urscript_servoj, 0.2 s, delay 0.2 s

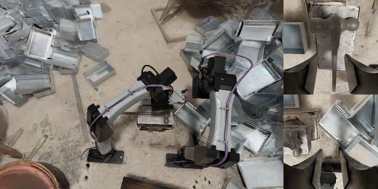R joints -6 77 97 -81 -3 -5, 257 -241 283, 48 0 -87, 0 -100 -1, 34. L joints -49 99 104 -75 13 40, 222 -62 217, 4 -39 -92, -100 1 -5, 50. Camera -142 5 919, 52 3 -85, 6 -100 0
servoj([-0.1009, 1.3447, 1.6905, -1.4108, -0.0524, -0.0877]) # right
rq_move(155) # right
servoj([-0.8536, 1.7345, 1.8100, -1.3065, 0.2281, 0.6911]) # left
rq_move(108) # left

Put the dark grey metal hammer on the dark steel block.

rq_move(154) # right
servoj([-0.8404, 1.8247, 2.0975, -1.5982, 0.2243, 0.7068]) # left
